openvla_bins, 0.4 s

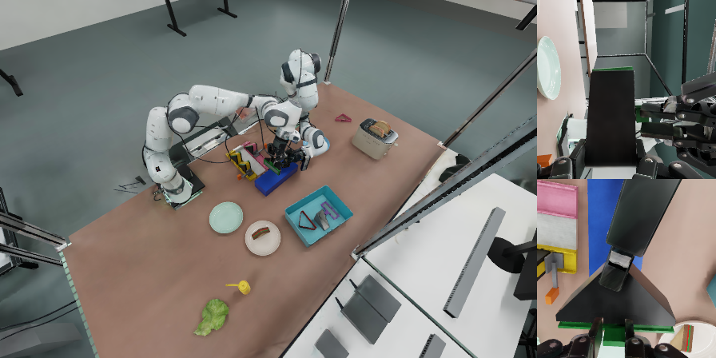R 27 -99 1198, -28 71 64, 73 59 -34, 22. L 54 -101 1259, -88 33 -35, 8 -61 -79, 44. Camera 1204, 0 -55 -83

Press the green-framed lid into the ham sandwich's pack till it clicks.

127 128 128 127 128 128 0 128 128 128 128 128 128 12
